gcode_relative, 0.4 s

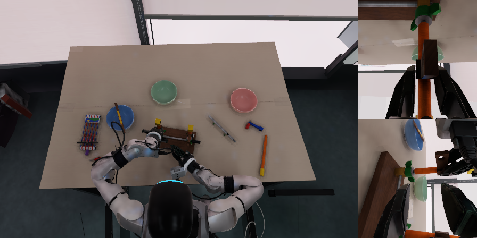R 264 12 115, 68 70 -22, 28 3 96, 37. L 351 70 139, 69 -14 -71, 19 98 0, 20. Camera -1 -8 1077, 39 -1 -92, -1 -100 0

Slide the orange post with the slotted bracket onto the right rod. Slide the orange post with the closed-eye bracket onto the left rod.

T1 G91 G1 X0.0 Y0.0 Z0.0 A0.0 B0.0 C0.0 S36.8
T2 G91 G1 X0.2 Y-0.2 Z-2.4 A-0.2 B0.2 C0.1 S7.2
